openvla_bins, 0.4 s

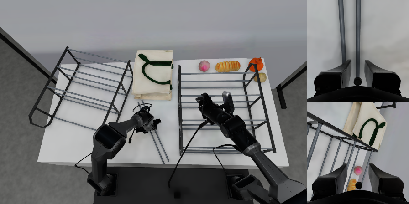R 207 7 828, -27 -32 91, -35 -85 -40, 40. L -22 156 1079, 7 39 92, -92 39 -9, 24. Camera 1084, -8 -38 -92

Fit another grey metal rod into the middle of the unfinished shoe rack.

128 128 128 128 128 128 101 129 132 137 128 128 128 64
